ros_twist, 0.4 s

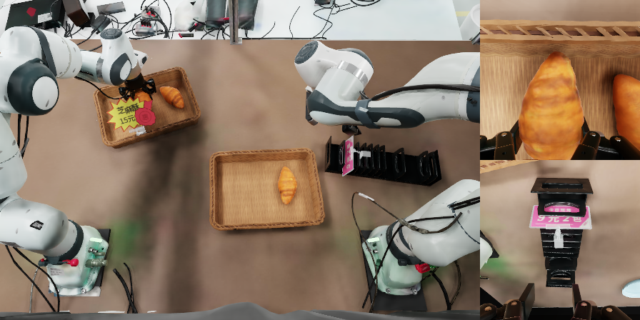R 332 -391 259, -9 -61 -79, 99 -13 -2, 45. L 601 394 38, 0 0 -100, 36 -93 0, 63. Camera -180 -18 1075, 43 0 -90, 0 -100 0

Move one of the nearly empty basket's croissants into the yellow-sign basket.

right_twist: {linear: {x: 0.000, y: 0.000, z: 0.000}, angular: {x: 0.00, y: 0.00, z: 0.00}}
right_gripper: {position: 0.045}
left_twist: {linear: {x: -0.002, y: 0.000, z: -0.035}, angular: {x: 0.00, y: 0.00, z: 0.00}}
left_gripper: {position: 0.023}
